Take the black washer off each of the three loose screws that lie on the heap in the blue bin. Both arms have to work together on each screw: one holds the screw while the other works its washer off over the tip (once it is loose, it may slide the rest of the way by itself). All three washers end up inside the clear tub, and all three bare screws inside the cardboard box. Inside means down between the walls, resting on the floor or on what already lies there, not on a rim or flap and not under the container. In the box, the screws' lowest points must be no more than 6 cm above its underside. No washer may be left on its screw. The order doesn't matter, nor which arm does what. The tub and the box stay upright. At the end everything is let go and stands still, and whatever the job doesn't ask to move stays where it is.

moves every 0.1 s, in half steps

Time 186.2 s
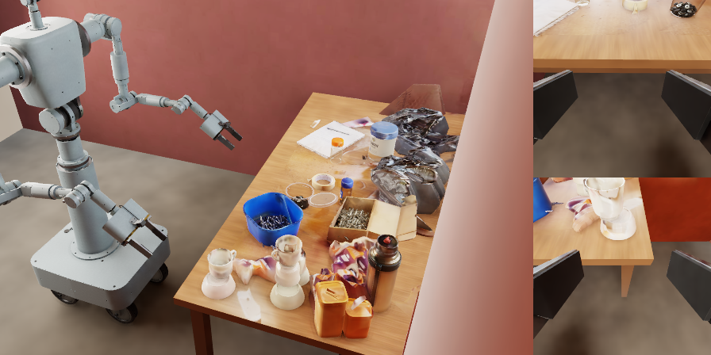C534 R405785569574561471464499407088e265758618 L466794765575560472465500406088e329761823 E500537

R491498514500496504500 L485494478503508503460 B500500498
R484494530498490507500 L468492450503516507460
R473488545498486512500 L453484424506528510473
R464486555498482516500 L439480406509536512493
R461484560496478517500 L435474395507538512500
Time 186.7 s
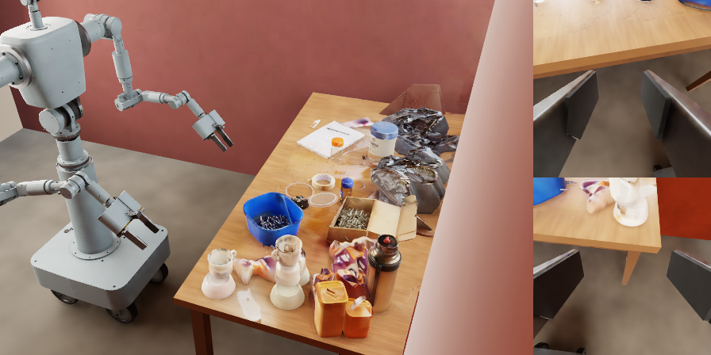C534 R397783580569569479476494403088e262758616 L454791747561569461445502417043e337759826 E500537

R458486564498478516500 L432474392505540513500
R457484566498476516500 L432474392504542511500
R457484566498476516500 L430474392504542511500
R459484566500476515500 L430474392502540510500
R459484566500476515500 L432474393501540508500
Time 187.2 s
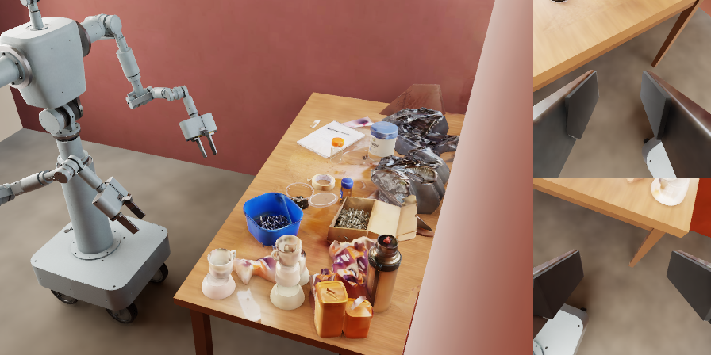C534 R383780598559580493500491400088e259758612 L436784719535576445416499445043e353754822 E500537

R458482564499476513500 L430474392499542509500
R459482566501474513500 L431472392497544510500
R459484566501474513500 L430474392497542508500
R459484566501474513500 L430472392494542507500
R459484566503474512500 L428474393492542507500
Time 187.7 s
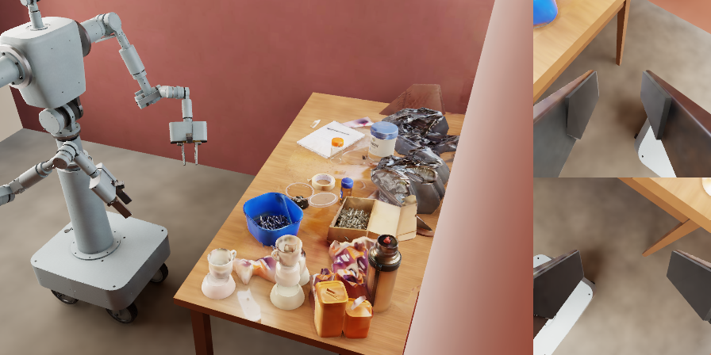C534 R369777616547588507526494404088e260757610 L417778690504576435402492484043e367747809 E500537

R459484566503474512500 L430472394492540507500
R462486562504474509500 L431474396492540507500
R465484559503476507500 L433474400490538506500
R473488545502482506500 L448480424490528506500
R483490534503486503500 L461484444493520505500
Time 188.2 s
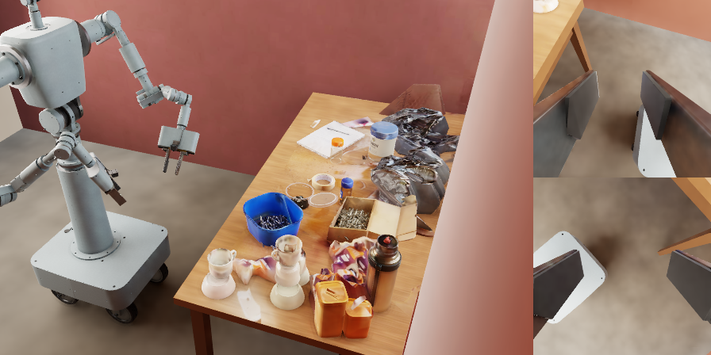C534 R359774631536591518546499411088e262756609 L402772666478571433402487518043e374738792 E500537

R494494517503494501500 L478494472496510501500
R504496505 L492498490
R505498502 L495500498
R505498502 L493502498
R505498502 L493502498
L495502498
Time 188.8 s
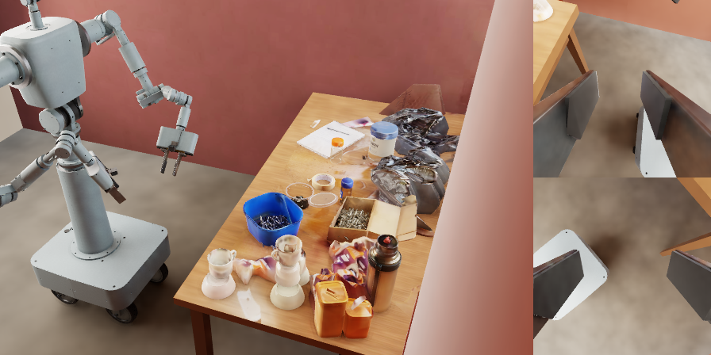C534 R358773632536591519547500412088e263756610 L400771664477570432403488521043e375737789 E500537

L495502498
L493502498
L493502498
L495502498
L495502498
L493500498
L493502498
L495502498
L495502498
L495502498
L495502498
L493502498
L496500500
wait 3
B505500502
B510499504
B515499505
B518499505
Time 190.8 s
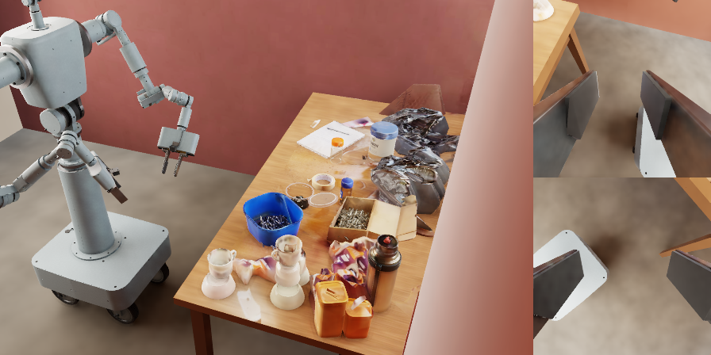C534 R360773632536591519548500412088e265756609 L402771663477570432403488521043e376737789 E500537

B519499506
B519499507
B519498507
B519498507
B519498507
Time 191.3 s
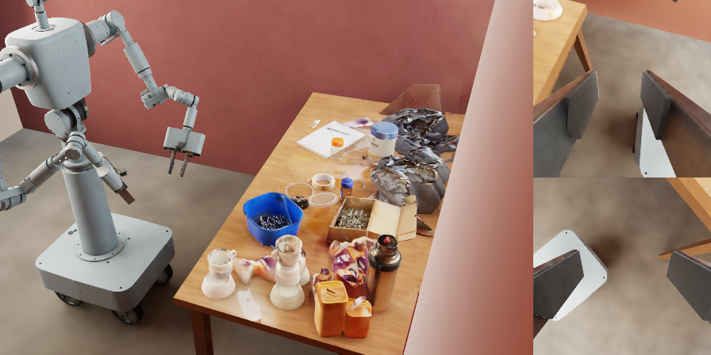C534 R368773631535591520549500413088e272756606 L409771663478570432403488519043e381737788 E500537

B519498507
B519498507
B519498507
B519498507
B519498507
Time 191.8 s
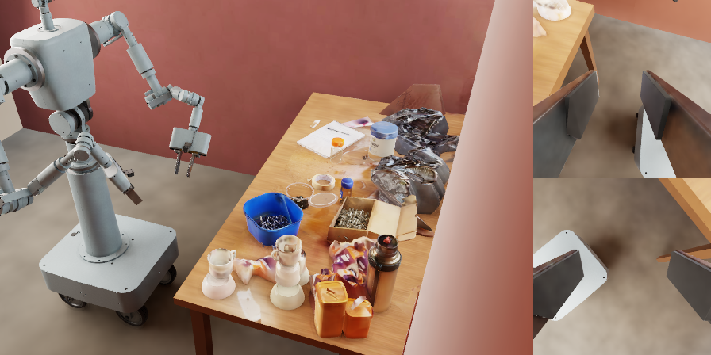C534 R375773629535591520550500414088e280756604 L415771662479570432402488518043e386737787 E500537

B519498507
B519498507
B519498507
B519498507
B519498507
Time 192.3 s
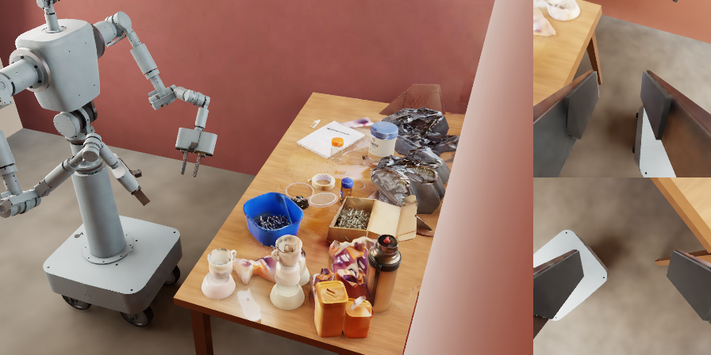C534 R382773628535591521552500414088e288756601 L422771662480570431402488516043e390737786 E500537

B518498507
B518498507
B518498508
B519498507
B519498507
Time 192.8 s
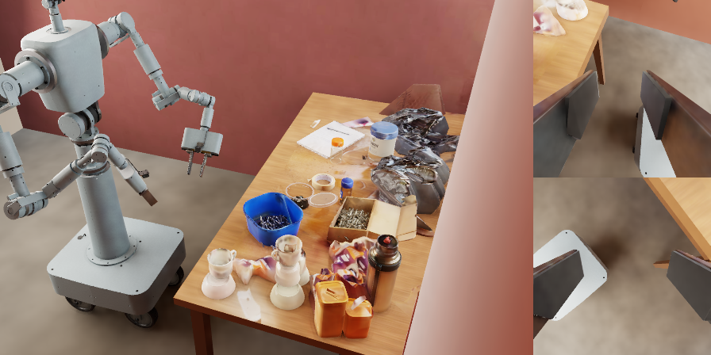C534 R389773628534591522553500415088e295756599 L428771662481570431402488514043e394737786 E500537

B519498507
B519498507
B519498507
B519498507
B519498507
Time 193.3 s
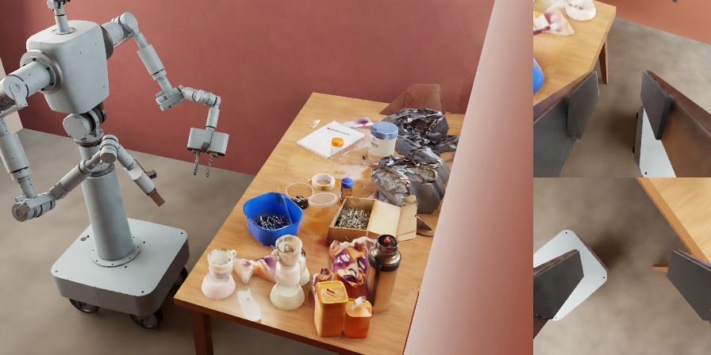C534 R396773627534591522555500416088e303756596 L435771662482570431402488513043e399737785 E500537

B519498507
B519499507
B519499507
B519499507
B519499507
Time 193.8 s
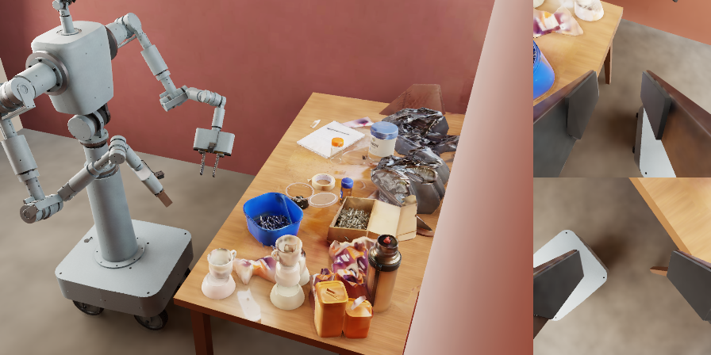C534 R403773626534591523556500417088e310756594 L441771661483570430401488511043e403737784 E500537

B519499507
B519500507
B519500507
B519500507
B519500507
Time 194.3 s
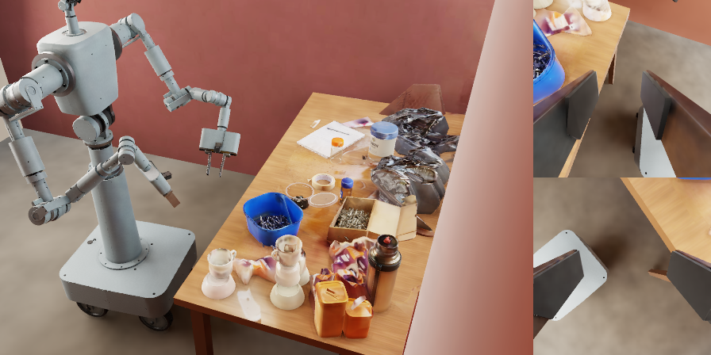C534 R410773625533591523557500418088e318756591 L448771661484570430401488509043e408737783 E500537

B519500508
B519500508
B519500507
B519500507
B519500507
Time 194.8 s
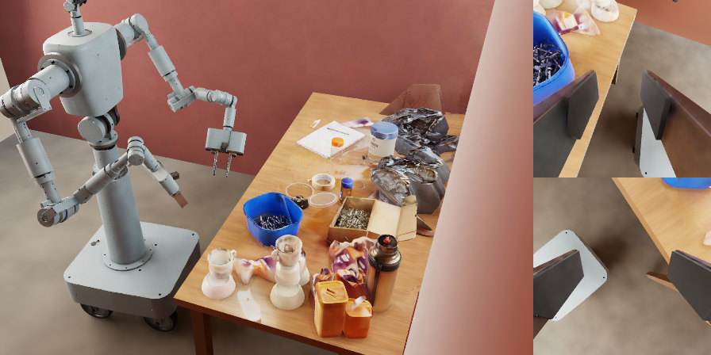C534 R417773625533591524559500419088e326756589 L454771661486570430401488508043e412737783 E500537

B519500507
B519500507
B519501507
B519501507
B519501507
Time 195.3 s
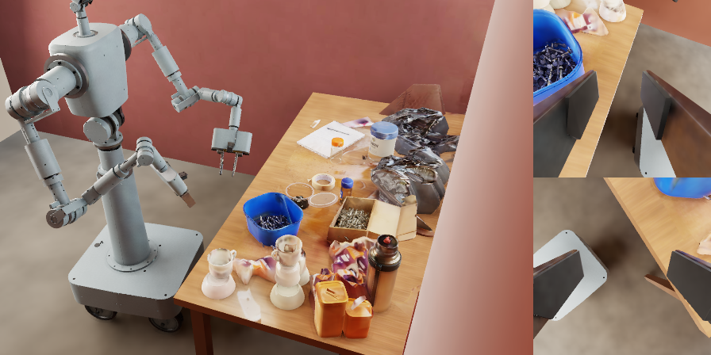C534 R424773624532591524560500420088e333756588 L461771662487570430401488506043e417737782 E500537

B519500507
B519500507
B519500507
B519500507
B519500507
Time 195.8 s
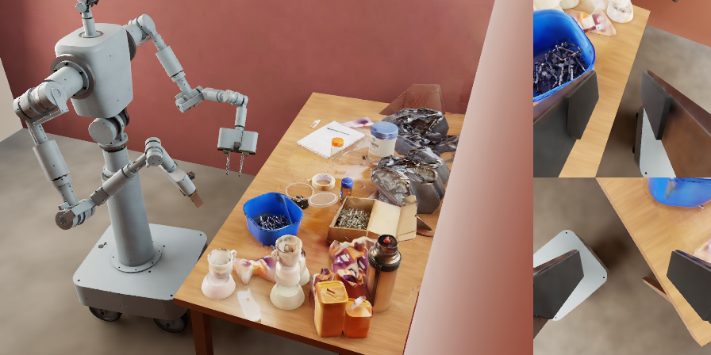C534 R432773624532591525561500421088e341756586 L468771662488570429401488504043e422737782 E500537

B519500507
B519500507
B519500507
B519500507
B519500507
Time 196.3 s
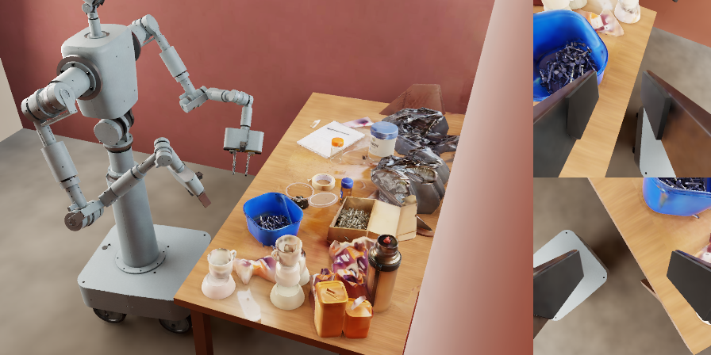C534 R439773624532591525563500422088e349756584 L474771663489570429401488503043e426737782 E500537

B519500507
B519500507
B519501507
B519501507
B519501507
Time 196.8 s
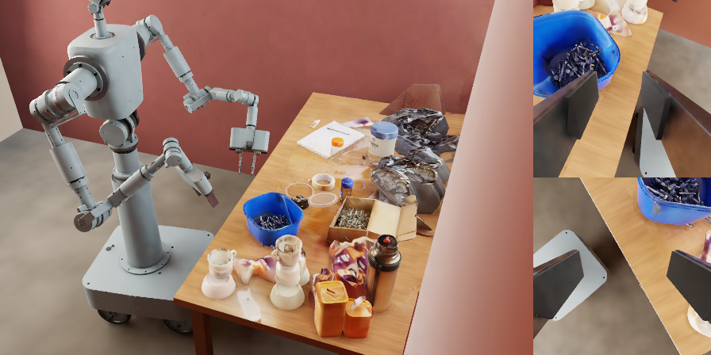C534 R446773624531591526564500423088e357756583 L481771663490570429401488501043e431737782 E500537

B519500507
B519500507
B519500508
B519500507
B519500507
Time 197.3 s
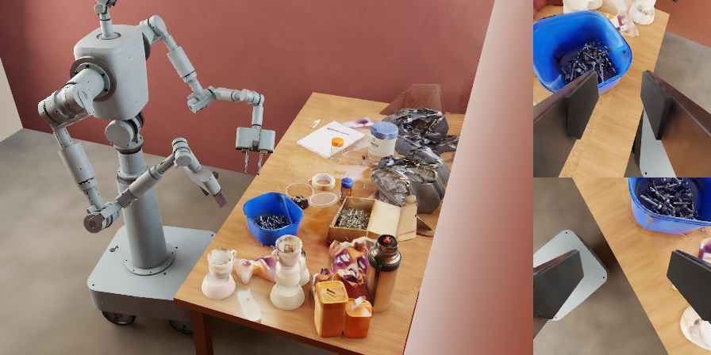C534 R453773625531591527565500424088e365756582 L487771664492570429401488500043e435737782 E500537

B519500507
B519500507
B519500507
B520500507
B520500507
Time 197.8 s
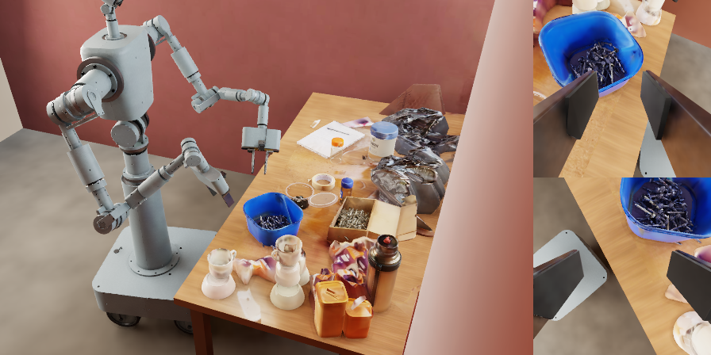C534 R460773625530591527567500425088e373756581 L494771665493570429401488498043e440737782 E500537

B520500507
B519500507
B519500507
B519500507
B519500507
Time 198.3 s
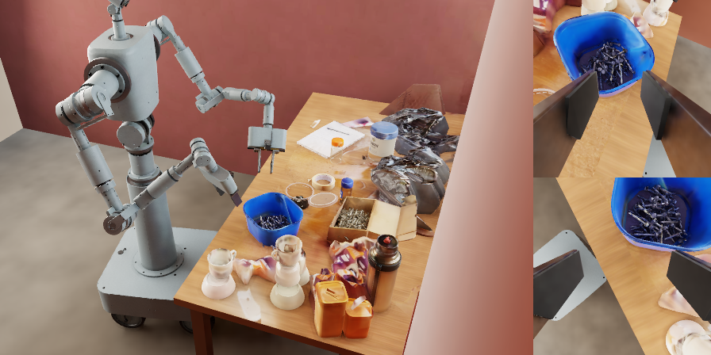C534 R467773625530591528568500426088e381756580 L500771666494570429401488496043e444737782 E500537

B519500508
B519500507
B519500507
B519500507
B519500507
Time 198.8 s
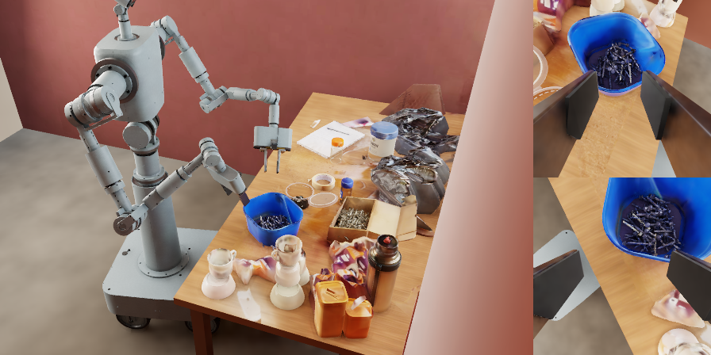C534 R475773626529591528569500428088e388756579 L507771667495570429401488495043e449737782 E500537

B519501507
B519501507
B520500507
B520500507
B520500507
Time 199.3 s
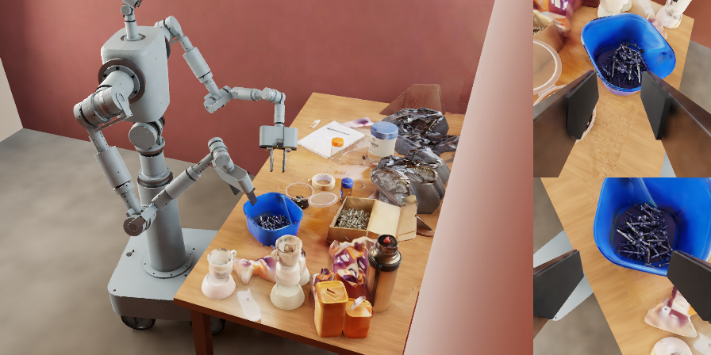C534 R482773627529591528570500429088e396756578 L513771668496570429401488493043e454737782 E500537

B519500507
B519500507
B519500507
B519500507
B519500507
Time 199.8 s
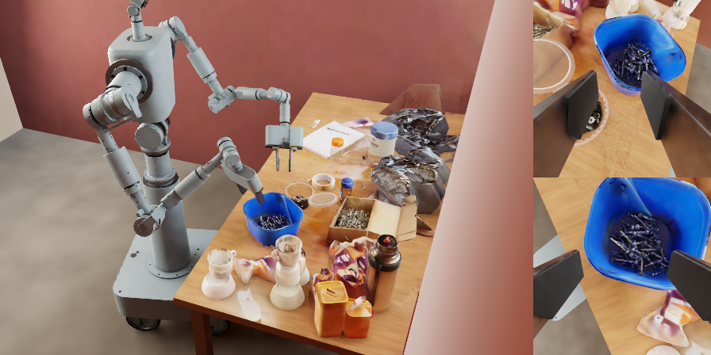C534 R489773627528591529571500430088e404756578 L520771670497570428401488491043e458737782 E500537

B519500508
B519500508
B519500507
B519500507
B519500507
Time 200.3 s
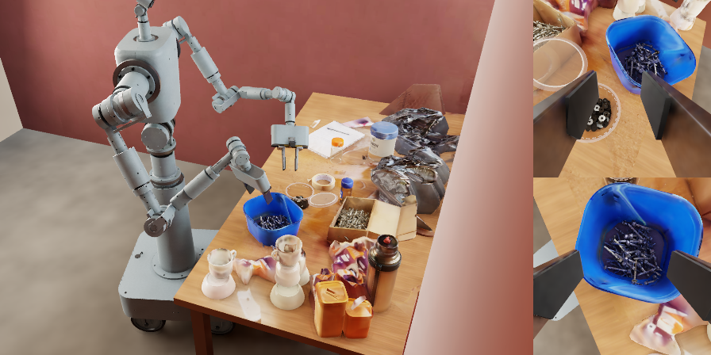C534 R496773628528591529573500431088e412756577 L526771671499570428401488490043e463737783 E500537

B520500507
B520500507
B520500507
B519500507
B519500507
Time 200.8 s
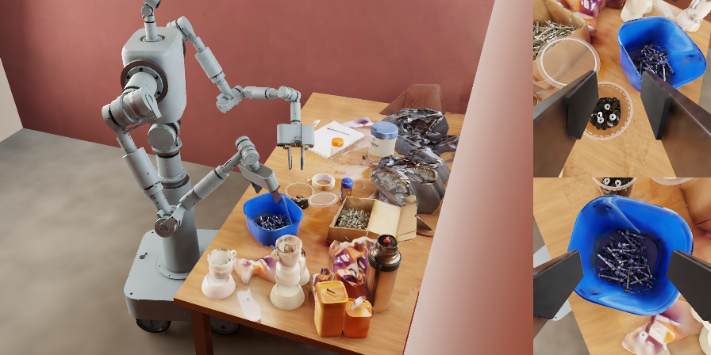C534 R503773629527591530574500432088e420756577 L532771673500570428402488488043e467737783 E500537

B519500507
B514500505
B509501504
B505501502
hold
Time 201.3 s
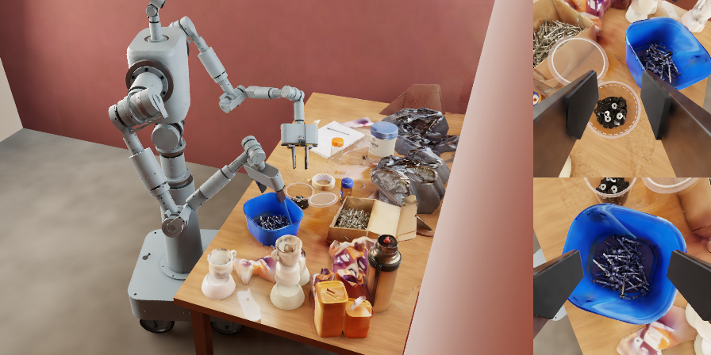C534 R508773630527591530574500433088e426756577 L536771674501570428402488487043e470737784 E500537

hold
hold
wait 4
R488514486488504512460
R477528475477508525460
R475538471467510531460
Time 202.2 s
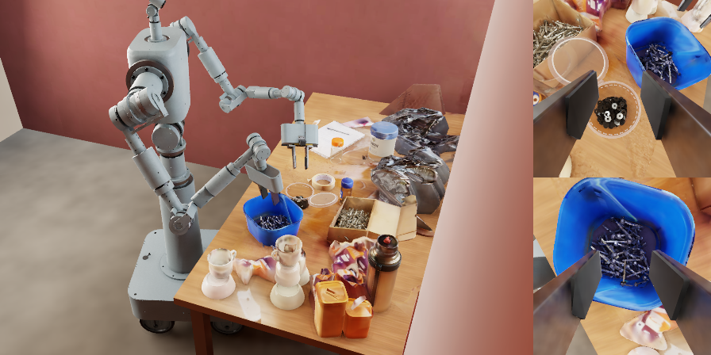C534 R504778626516597517571501430042e430755578 L536771674501570428402488487043e470737784 E500537

R471548467461512537470
R479560477473508525486
R486572484486504512500
R488582488494502506500
R496586496
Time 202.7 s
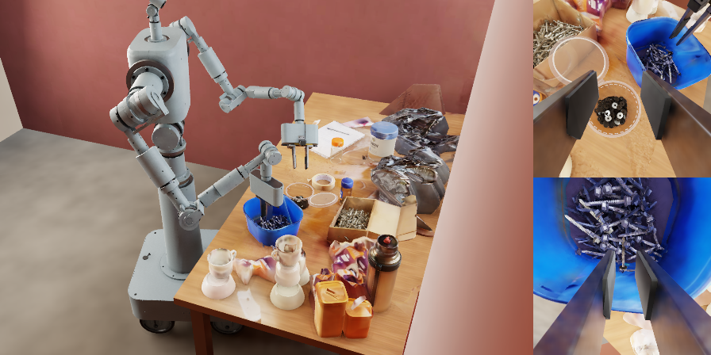C534 R501796622501600500567499426020e434754580 L536771674501570428402488487043e470737784 E500537

R494578498
R494564498
R496532500
R496508500
hold
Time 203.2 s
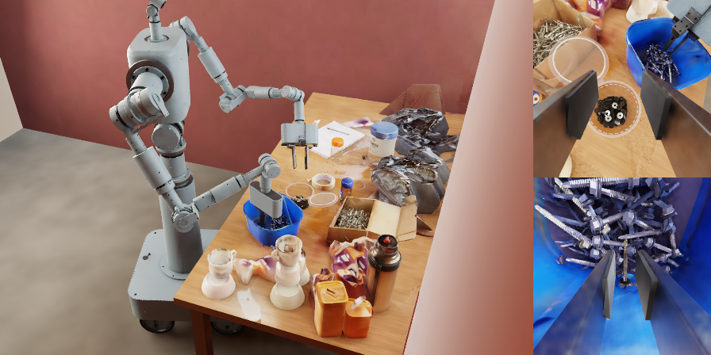C534 R499807621500600500567500426020e428756580 L536771674501570428402488487043e470737784 E500537

hold
R500502498
R498506496
R498506496
R498506498
R500508500
R500508500
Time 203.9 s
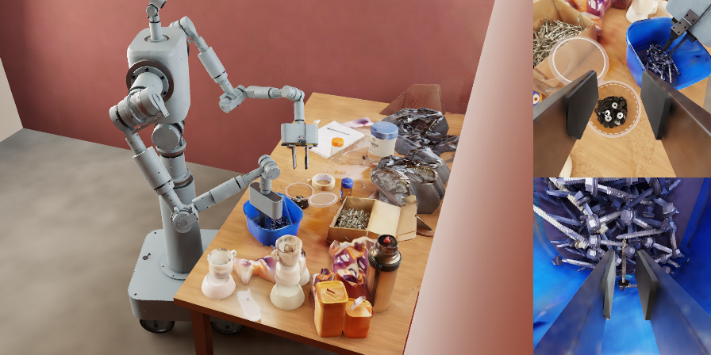C534 R500809621500600500567500426020e428756579 L536771674501570428402488487043e470737784 E500537

R498508500
R498508500
R500508500
R500508500
R500504500
